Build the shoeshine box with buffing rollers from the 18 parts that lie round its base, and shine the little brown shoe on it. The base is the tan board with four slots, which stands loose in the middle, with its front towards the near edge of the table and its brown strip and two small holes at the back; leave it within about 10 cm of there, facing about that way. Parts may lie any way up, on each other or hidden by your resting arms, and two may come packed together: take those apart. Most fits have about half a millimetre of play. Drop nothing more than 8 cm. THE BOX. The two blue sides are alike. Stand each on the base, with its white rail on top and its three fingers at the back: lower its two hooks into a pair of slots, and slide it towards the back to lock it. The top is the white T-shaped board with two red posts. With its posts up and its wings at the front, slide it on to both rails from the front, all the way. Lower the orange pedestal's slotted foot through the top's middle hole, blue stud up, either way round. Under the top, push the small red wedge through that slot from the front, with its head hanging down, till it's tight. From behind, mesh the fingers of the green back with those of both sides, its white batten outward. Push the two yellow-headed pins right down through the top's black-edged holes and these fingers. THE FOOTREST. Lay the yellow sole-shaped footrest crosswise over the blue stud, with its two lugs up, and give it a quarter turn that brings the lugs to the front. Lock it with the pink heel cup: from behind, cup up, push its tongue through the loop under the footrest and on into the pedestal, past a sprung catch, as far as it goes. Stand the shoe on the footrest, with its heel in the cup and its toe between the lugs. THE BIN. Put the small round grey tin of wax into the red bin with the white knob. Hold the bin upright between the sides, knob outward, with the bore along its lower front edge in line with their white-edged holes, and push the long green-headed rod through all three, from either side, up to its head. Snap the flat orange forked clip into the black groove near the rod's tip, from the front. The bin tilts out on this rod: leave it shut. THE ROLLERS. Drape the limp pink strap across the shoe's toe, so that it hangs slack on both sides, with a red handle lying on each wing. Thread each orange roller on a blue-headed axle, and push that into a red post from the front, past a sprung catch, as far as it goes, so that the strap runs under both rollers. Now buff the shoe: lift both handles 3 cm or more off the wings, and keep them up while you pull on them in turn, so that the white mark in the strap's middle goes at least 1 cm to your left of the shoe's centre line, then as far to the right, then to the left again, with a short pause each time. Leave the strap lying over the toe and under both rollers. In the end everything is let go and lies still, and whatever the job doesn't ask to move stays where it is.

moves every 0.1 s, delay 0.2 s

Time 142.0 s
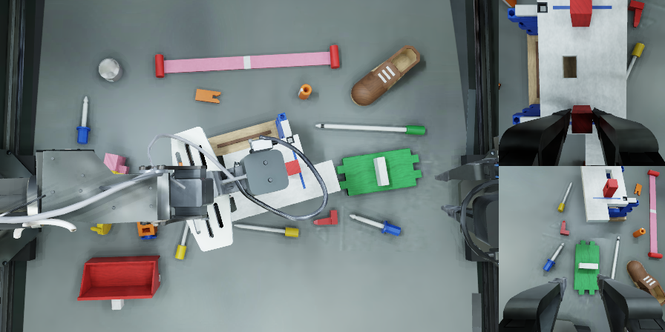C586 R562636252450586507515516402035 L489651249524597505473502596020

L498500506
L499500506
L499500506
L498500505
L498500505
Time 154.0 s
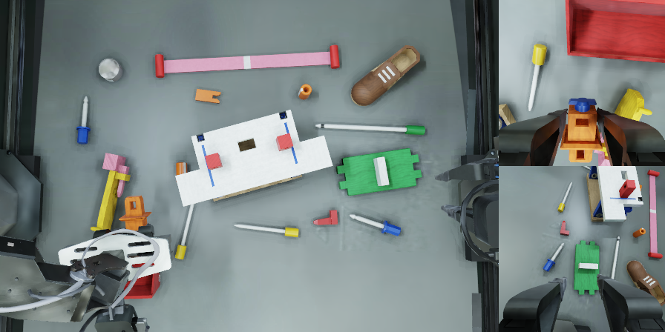C586 R562636252450586507515516402035 L452658234505599516599493513028

L511435505487493482490
L524444514480487493490
L534453522473483503490
L542471530465485510490
L545484531460489512490
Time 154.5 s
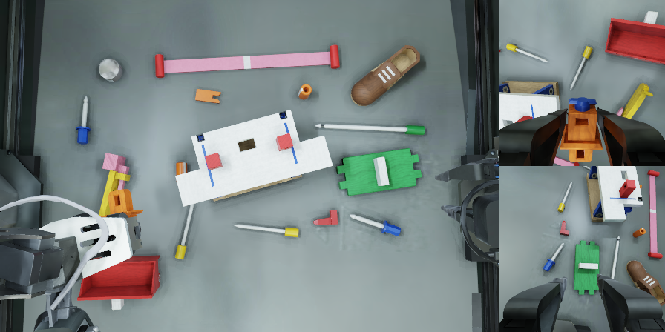C586 R562636252450586507515516402035 L459632238524597494593479530028

L544491529456494507490
L543493527454498502490
L542493526454502495490
L539493526455504490490
L538493525456505484490
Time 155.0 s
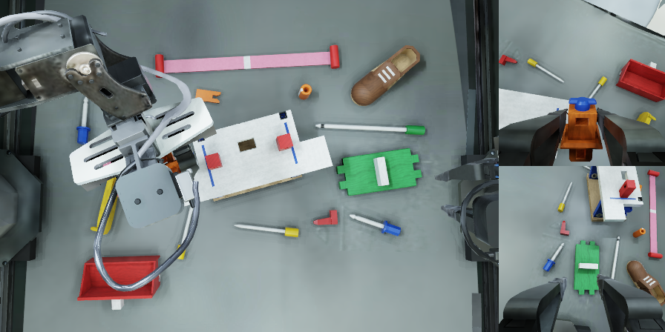C586 R562636252450586507515516402035 L476627252517578439591511540028

L536494525458505480490
L535496525460504476490
L533499526462503474490
L525511521470501481490
L517522515477500489490
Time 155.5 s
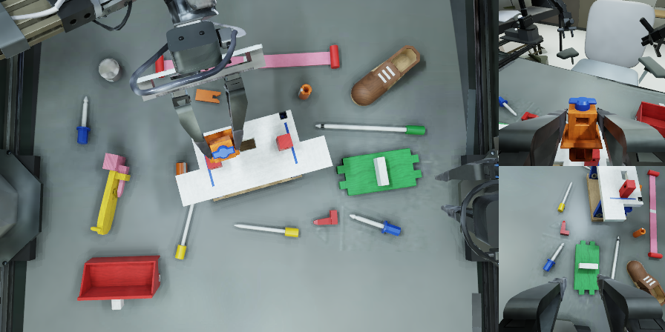C586 R562636252450586507515516402035 L491627262525528407596506528028

L509527506486500495490
L504528502492500498490
L501516500496500499490
L501506500
L501499499500500499490
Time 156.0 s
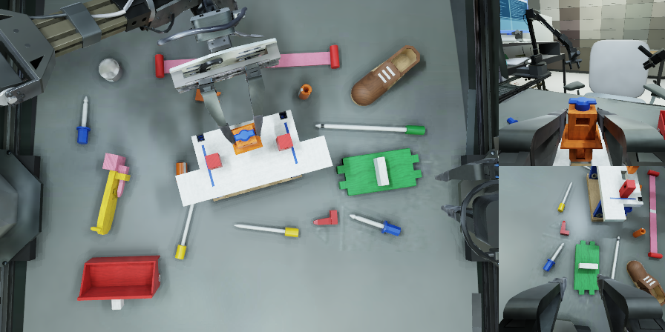C586 R562636252450586507515516402035 L496638266527502404596501527028

L502496497501501499490
L502495497
L502494497
L501494498
L501494497
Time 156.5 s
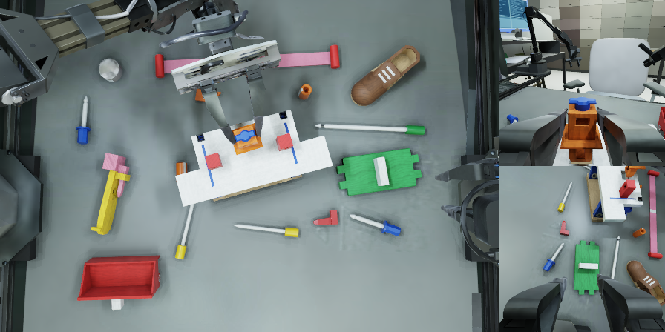C586 R562636252450586507515516402035 L497639267527503404596501527028

L501494497
L501494497
L501494497
L501494497
L501494497
L501494497
L501494497
L501494497
L501494497
L501494497
L501495497
L501494497
L501494497
L501495497
L501495497
L501497498
L501497499
L500497499
L500498499
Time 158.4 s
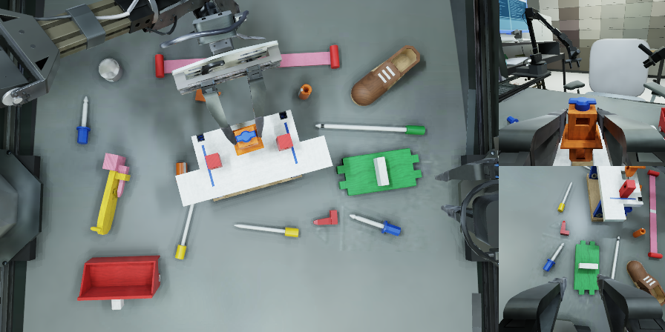C586 R562636252450586507515516402035 L497639266526502404596500526028

L500497498
L500498499
L500500498499501500490
L500503498498501502490
L500506497498502503490
L501509496497503503490
L500509497497502503490
L500509498498501503490
L500507499
L501507500
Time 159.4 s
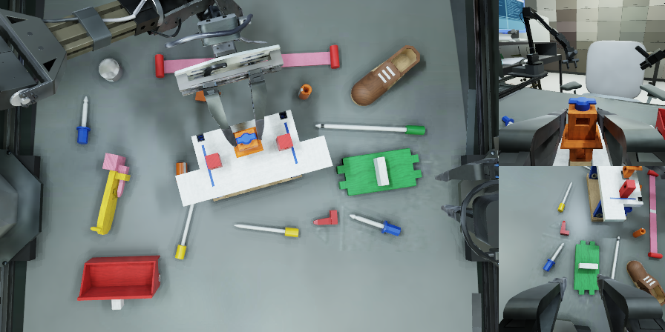C586 R562636252450586507515516402035 L497640266524500403597503524028

L500507500
L501506499
L501506498
L500502498500501500490
L499499497
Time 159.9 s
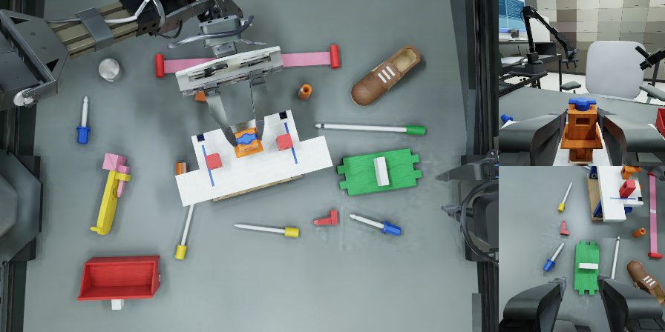C586 R562636252450586507515516402035 L497641265524500403597504524028

L499499498
L499501498
L498500500
L497501503500499500490
L498504504
L499507504499499501490
L499506504
L500507503
L500509504
L500511503
L500511503
L499512502
L499513502
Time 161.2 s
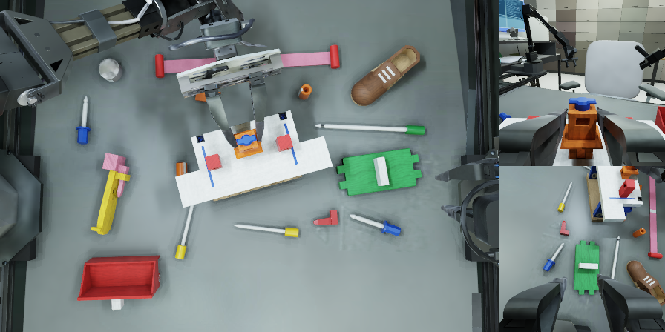C586 R562636252450586507515516402035 L497643265524500403597504524028

L498513502
L498511501
L498511501
L498513501
L498513501
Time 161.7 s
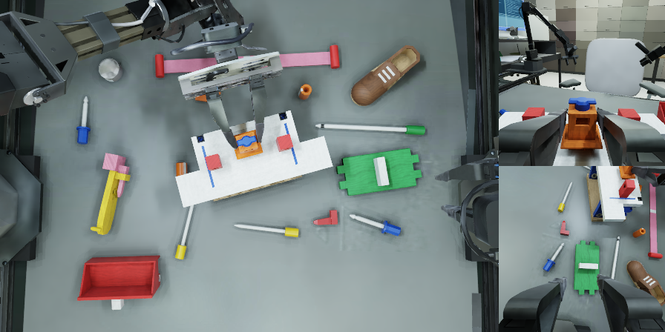C586 R562636252450586507515516402035 L497646265524500403597503524028

L498511501
L498511501
L498510501
L498508501
L498507501
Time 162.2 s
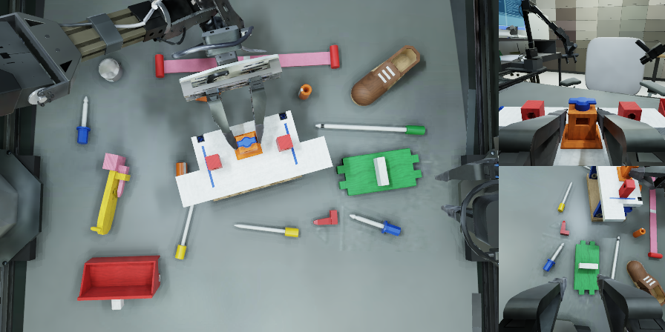C586 R562636252450586507515516402035 L497648265524500403597503524028

L498507502
L498507501
L498505501
L498506500
L498506500
L498506500
L498505501
L498506501
L498506501
L498506501
L498506501
L499506500
L498506500
L498506501
L498506500
L498506501
L498506501
L498506501
L499506501
L498506501
L498505501
L498505501
R500501494498498501500 L498505501
R498502483494493501500 L498506501
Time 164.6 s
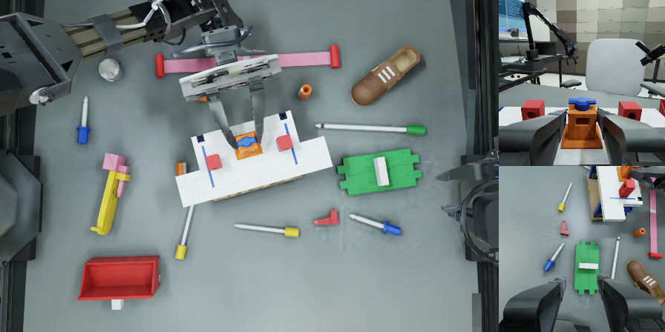C586 R562636252450586507515516402035 L497648266524499403597503524028

R497502473490489502500 L498505501
R497502474490490502500 L499506500
R499503485493496501500 L499505500
R501503494497499500500 L498505501
R501503498 L498506501
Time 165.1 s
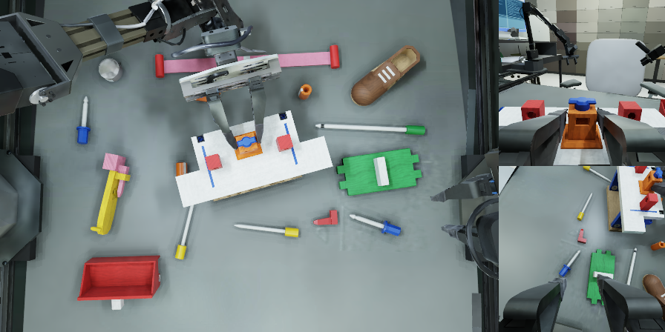C586 R560635243447584492526507404035 L497648266524499403597503524028

R501503499 L498505501
R501503499 L498506501
R501503499 L499506500
R502503500 L498505501
R502504499 L498505501
R502503499 L499505501
R502504499 L498506500
R502503499 L499505501
R502504499 L498505501
R502503499 L498505501
R502503500 L499505501
R502503500 L498505501
R502504499 L498505501
R502504499 L498506501
R502503499 L498505501
R502503499 L498506500
R502503500 L499506501
R502503499 L498506501
R502503499 L498505501
R502504499 L498505501
R502504499 L498505501
R502504499 L498505501
R502503499 L498505501
R503505485496491499495 L499499500499500501490
R504506471494483500495 L498493499499501499490
R504504453490472501500 L499494499
R504502441487465502500 L499495499
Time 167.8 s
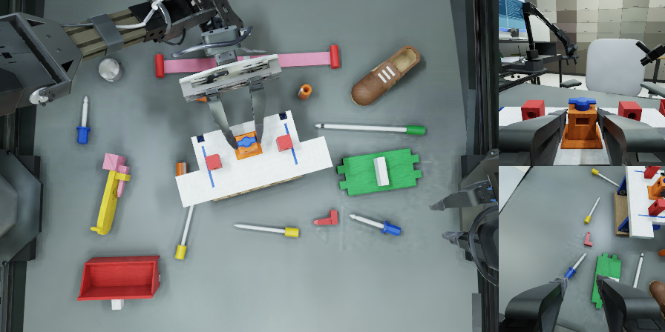C586 R560635240447584487532506406032 L497648265524499403597503524028

R505498432484461505500 L499495499499501500514
R506494429481460507500 L499495500499501500512
R508489430479462511500 L500496499500500500510
R510485431478464513500 L500496499
R510477433476468517500 L497497511
